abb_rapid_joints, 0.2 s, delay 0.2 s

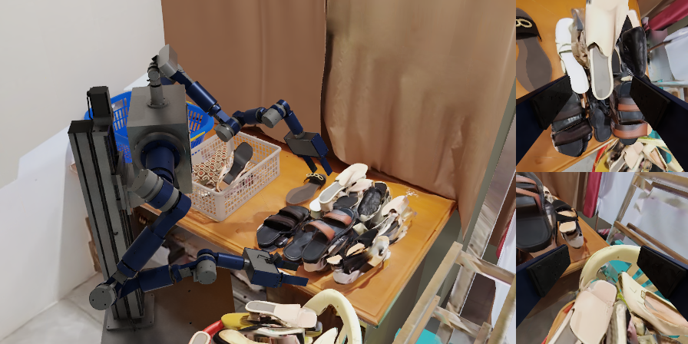R joints -137 69 120 -144 34 33 -15, 395 -405 163, 94 -1 -35, 9 -96 27, 86. L joints -137 -117 140 -72 0 99 -92, 569 26 250, 49 -8 -87, 49 -80 35, 73. Camera 113 -1492 1312, 12 82 -56, 99 -14 0
T_ROB_R: MoveAbsJ [-136.7,69.5,119.9,-143.6,33.9,33.0,-15.1], vmax, fine, tool0;
T_ROB_R: g_MoveTo 86.0;
T_ROB_L: MoveAbsJ [-137.1,-116.5,139.9,-71.7,-0.3,99.1,-91.8], vmax, fine, tool0;
T_ROB_L: g_MoveTo 73.0;

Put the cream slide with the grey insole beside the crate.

T_ROB_L: MoveAbsJ [-136.4,-116.6,140.1,-68.0,0.3,95.3,-92.3], vmax, fine, tool0;
T_ROB_L: g_MoveTo 73.4;
